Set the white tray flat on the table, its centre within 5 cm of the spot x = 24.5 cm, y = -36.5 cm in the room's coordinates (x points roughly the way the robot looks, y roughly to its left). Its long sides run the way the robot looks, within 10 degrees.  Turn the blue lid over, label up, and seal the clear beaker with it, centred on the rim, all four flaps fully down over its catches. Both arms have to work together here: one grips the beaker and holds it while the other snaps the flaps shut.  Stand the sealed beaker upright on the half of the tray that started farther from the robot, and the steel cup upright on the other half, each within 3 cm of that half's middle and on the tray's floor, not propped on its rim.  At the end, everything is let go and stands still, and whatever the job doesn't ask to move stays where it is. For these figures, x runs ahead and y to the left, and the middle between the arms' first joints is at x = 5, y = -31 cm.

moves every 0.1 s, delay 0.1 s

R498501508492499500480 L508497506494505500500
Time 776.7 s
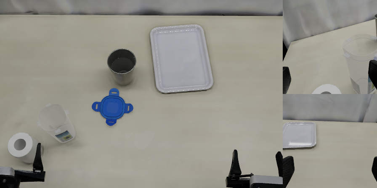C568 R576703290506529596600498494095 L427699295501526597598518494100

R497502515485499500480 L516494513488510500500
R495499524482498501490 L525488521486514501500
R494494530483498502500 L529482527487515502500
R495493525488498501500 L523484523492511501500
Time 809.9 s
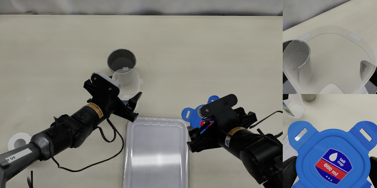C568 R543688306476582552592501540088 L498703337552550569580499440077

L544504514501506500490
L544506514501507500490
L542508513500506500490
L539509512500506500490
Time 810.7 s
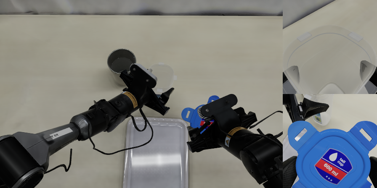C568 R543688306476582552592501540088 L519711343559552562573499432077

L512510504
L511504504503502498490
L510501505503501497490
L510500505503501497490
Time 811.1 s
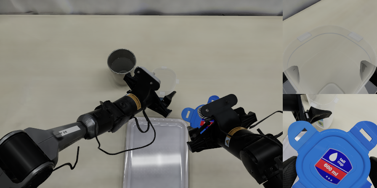C568 R543688306476582552592501540088 L520716343559553561572499431077

L510501504502501498490
L510501504502502498490
L509500503502502498490
L507500502
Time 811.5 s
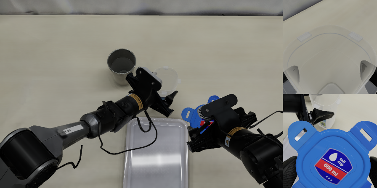C568 R543688306476582552592501540088 L522717344560551561572499430077

L505500501
L504500501
L504500501
L503500501
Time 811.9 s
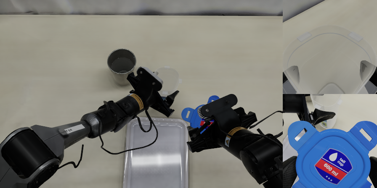C568 R543688306476582552592501540088 L523717344561550561571499430077

L502500500
hold
hold
hold
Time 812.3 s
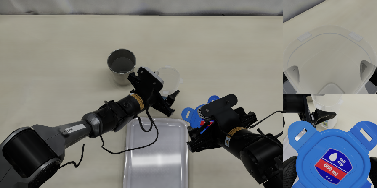C568 R543688306476582552592501540088 L523717344561550561571499430077

L501500500500500500523
L501500500500500500523
L500500500500500500517
hold
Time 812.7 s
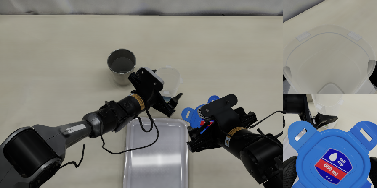C568 R543688306476582552592501540088 L523717344561550561571499430098

hold
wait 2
L499501501505499496500
L499502501509499491500
L499505500513500488500
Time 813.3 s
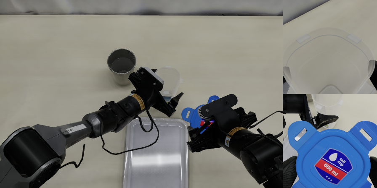C568 R543688306476582552592501540088 L524716345563544563571499430099

L498508499513500488500
L497507499514500488500
L497506500514499488500
L496505500515499487500
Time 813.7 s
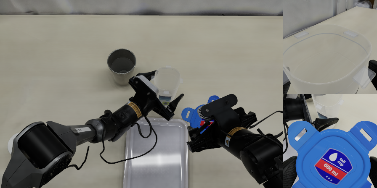C568 R543688306476582552592501540088 L525718344569524568570498429099

L496505500515499487500
L495504500510499492500
L495502500505499496500
L495502501
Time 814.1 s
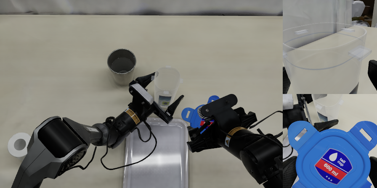C568 R543688306476582552592501540088 L525719344571507570570498429099

L495503501
L495504501
L496505501
L497504500
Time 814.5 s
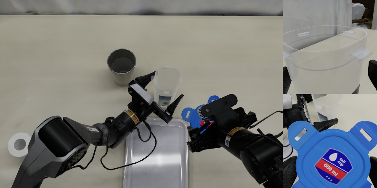C568 R543688306476582552592501540088 L524719344571507570570498429099

L498503500
L498502500
hold
hold
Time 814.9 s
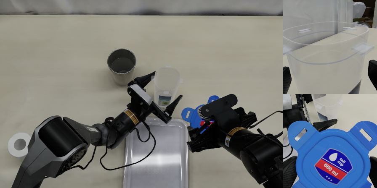C568 R543688306476582552592501540088 L523720344571507570570498429099

hold
hold
L500500500500500500460
L500500500500500500460
L500500500500500500466
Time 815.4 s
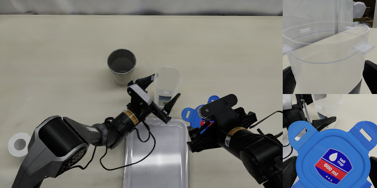C568 R543688306476582552592501540088 L523720344571507570571498429076

L500500500500500500475
L500500500500500500475
L500500500500500500475
R495500503499499500490 L500487494501501501490
R492501505 L500477489502502502490
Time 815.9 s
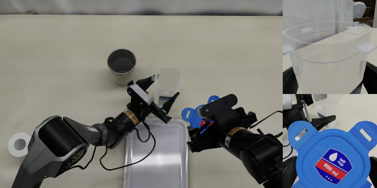C568 R543688306476582552592501540088 L523719343571508570571499429076

R491501505499498499490 L501475488502502502490
R489501506498498500490 L504475488507505505490
R487500508498497500490 L506480487510508507490
R485501509498497500490 L506486486512510510490
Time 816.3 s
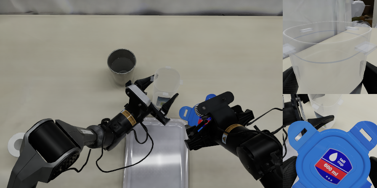C568 R541688308477583550591500542088 L523714340573508568567508426076

R483501508498496500490 L506490486513511511490
R485501507498496500490 L505493486511509509490
R487501505498497501490 L505495487508507506490
R489500503498498501490 L505495488506506504490
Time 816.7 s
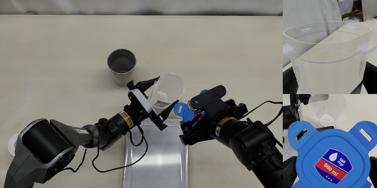C568 R539688310476584548590500544088 L523714336578509562560520422076

R490500503 L505493489506505503490
R491500503 L505492489506505502490
R491501502498498501490 L505491489506505502490
R492501502 L506490490506504501490
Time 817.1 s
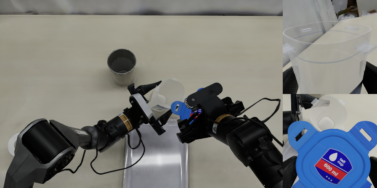C568 R537689311475585547589500545088 L523716333580511559555527421076

R493500501 L505489493505503499490
R494500500 L505488495504503498490
R495500500 L505488496503502498490
R496500500 L505490496502502498490
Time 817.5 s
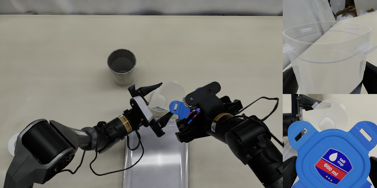C568 R537689311475585547589501546088 L524716333580510558554529421076

R496500500 L504490497502502498490
R496500500 L503491497
R497501499 L503493498
L502496499
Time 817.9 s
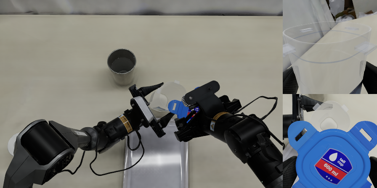C568 R536688312474585547589502546088 L524713332581508557553529421076

hold
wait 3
R493500513
R485500526501499501490
R486499524
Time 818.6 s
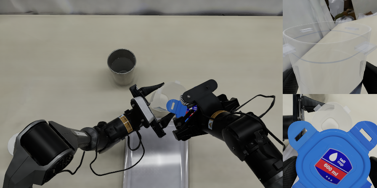C568 R533689314474585545588502547088 L525713332582508557553529420076

R485504525
R487507525
R487509526
R492504518
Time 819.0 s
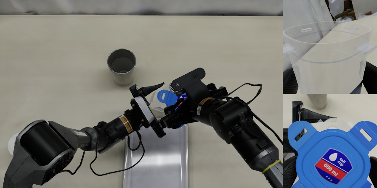C568 R529692321473585545588502548088 L525713332582508557553529420076

R495506513
R497507510
R497509510
R498511508
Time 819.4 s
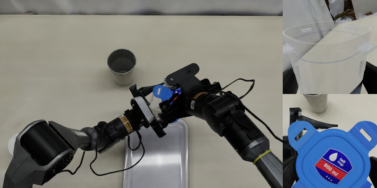C568 R527695325473585546588502548088 L525713332582508557553529420076

R499510506
R500509505
R500509505
R499509505
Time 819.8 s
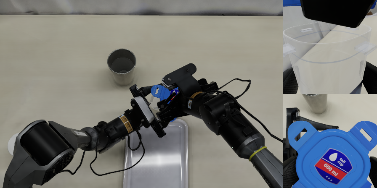C568 R526697326473585546588503548088 L525713332582508557553529420076

R500507505
R501504504
R501502503
R502501502
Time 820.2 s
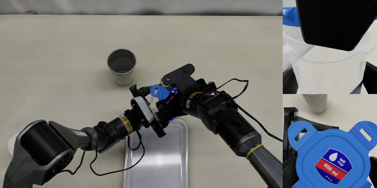C568 R525699327473585546588503548088 L525713332582508557553529420076

R502501502
R502501502
R502500501
hold
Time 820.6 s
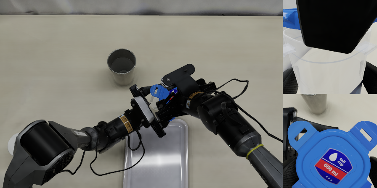C568 R526699327473584546588503548088 L525713332582508557553529420076

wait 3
R500501502
R499502504501500499490
R499504504
R498506503
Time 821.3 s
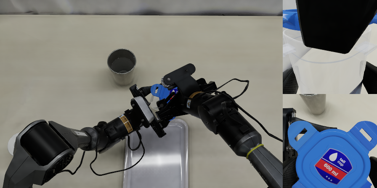C568 R526700328473584547588502548088 L525713332582508557553529420076

R498506503
R498507502
R499507502
R499507501
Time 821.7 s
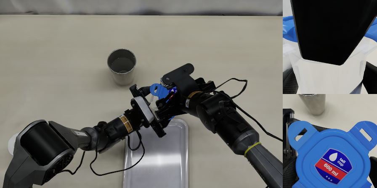C568 R525701328473584547588502548088 L525713332582508557553529420076

R499505501
R499503501
R499502500
R499502500
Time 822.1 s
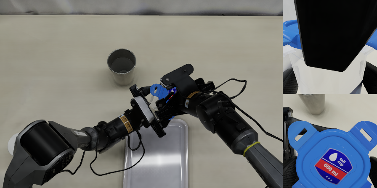C568 R525702329473584547588502548088 L525713332582508557553529420076

R499502500
R499502500
R499502501
R500502501
hold
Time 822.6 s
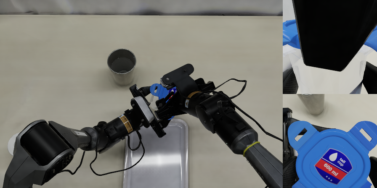C568 R525702329473584547588502547088 L524714332582508557553529420076

hold
hold
R500499500500499500514
R500498500500499500513
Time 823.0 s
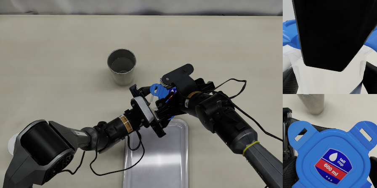C568 R525703329473584547588502547093 L525713332582508557553529420076

R503486497500499500510
R505472493
R504474489494500497500
R503481487487500494500
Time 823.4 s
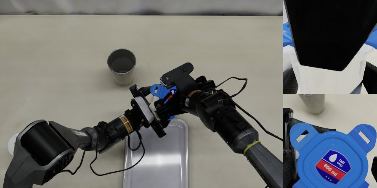C568 R526698328474585546587501548099 L525713332582508557553529420076

R501493486483500493500
R500503486482500492500
R499506487483499493500
R498503489484520503500
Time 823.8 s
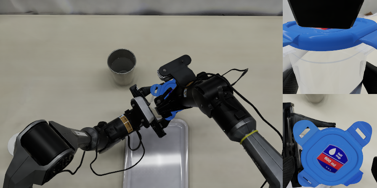C568 R527697327483594531587500549099 L525713332582508557553529420076

R498500491484542512500
R498498492484559518500
R498497494484564520500
R497499495489544514500
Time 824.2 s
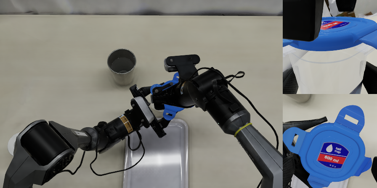C568 R526698326485595526598517496099 L525713332582508557553529420076

R496502496493523508500
R497501496497507504500
R497500495498502503500
R497499495
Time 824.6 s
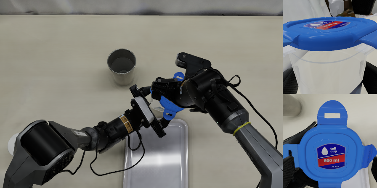C568 R526699326484595526595522476099 L525713332582508557553529420076

R498499495
R498498495
R498498495
R499498496
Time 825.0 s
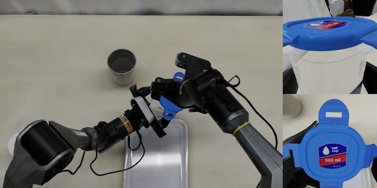C568 R525699326483595525594523476099 L525713332582508557553529420076

R500498497
R500498497
R501498498
R501498499
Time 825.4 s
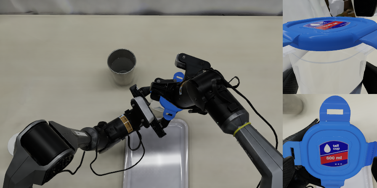C568 R525699325482595525594524475099 L525713332582508557553529420076

hold
hold
hold
hold
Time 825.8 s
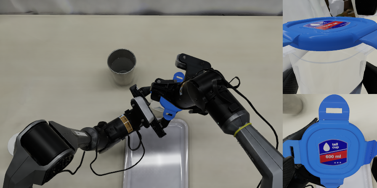C568 R525699325483596524594523475099 L525713332582508557553529420076

hold
R499502500
R499505499
R498509500
R497510502
R497508502
R496508502
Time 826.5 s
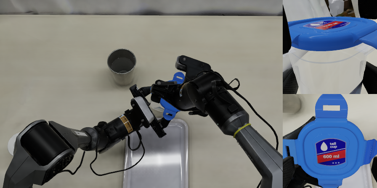C568 R525701324483595524594523475099 L525713332582508557553529420076

R496511501
R496511501
R495512499
R495513497
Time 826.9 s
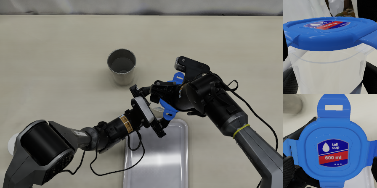C568 R525702324482595525594524475099 L525714332582508557553529420076

R496511497
R497509499
R498507500
R498506501
